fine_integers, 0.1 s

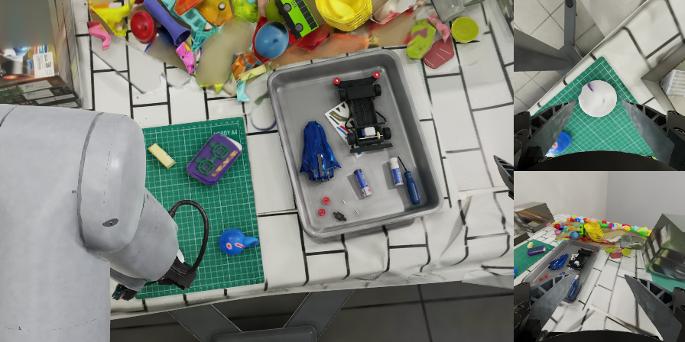R 356 -385 202, 74 34 -58, 40 -92 -2, 78. L 265 160 27, 0 1 -100, 60 80 1, 78. Camera 155 14 997, 24 -2 -97, -9 -100 0
35555,-38539,20174,-25718,-5192,-13126,7840,26496,15965,2720,9974,29779,131,7796

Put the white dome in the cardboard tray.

35555,-38540,20174,-25718,-5192,-13126,7840,26329,15853,1422,9893,29830,25,7806
